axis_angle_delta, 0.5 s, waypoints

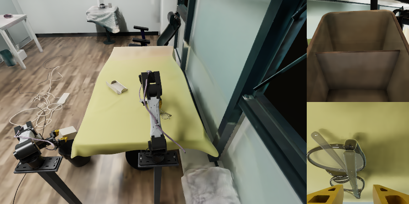R 362 -337 37, -29 -42 -86, 86 -51 -4, 26. L 424 444 -295, 65 -75 -15, 76 65 1, 85. Camera -443 -264 815, 75 -4 -66, -5 -100 0

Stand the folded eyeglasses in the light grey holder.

right position: -0.5 0.1 -1.1; rotation: -0.87 0.45 0.19 1.9; gripper: 1.8
left position: 0.1 0.0 0.0; rotation: 0.67 -0.71 -0.22 0.4; gripper: 6.0
